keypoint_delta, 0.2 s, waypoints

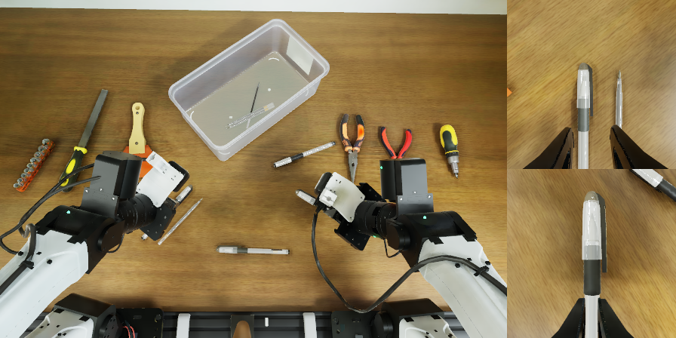R 159 680 173, -44 84 32, 52 -6 85, 10. L -156 686 190, 31 87 39, 80 -1 -60, 26. Camera 747, 1 93 36, 100 -1 0

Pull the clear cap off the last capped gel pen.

R503522502521511501515514481 L493516493492505495493504496
